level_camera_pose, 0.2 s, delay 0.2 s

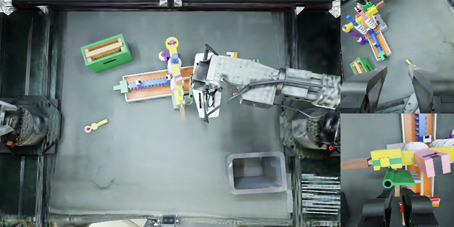R 76 573 100, 1 100 0, -4 0 100, 8. L -315 397 21, 68 73 -1, -30 27 -92, 32. Camera 717, 0 100 7, 100 0 0
R519643275501600500496500600008 L421599255568573499470527408032

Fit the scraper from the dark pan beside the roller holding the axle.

R518644275500600501496499600000
